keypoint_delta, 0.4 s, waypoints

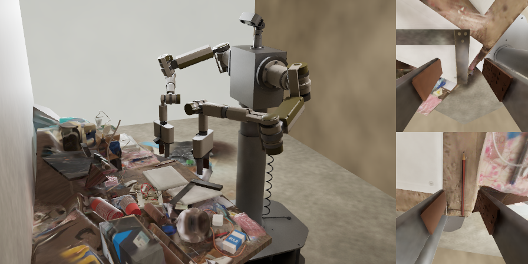R -180 821 1917, 0 100 0, -59 0 81, 46. L 23 762 1603, 0 100 0, 41 0 91, 63. Camera 893, 0 34 94, 100 0 0

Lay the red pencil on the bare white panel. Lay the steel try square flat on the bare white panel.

R506554509485500522519501477 L504568497497500487508501514
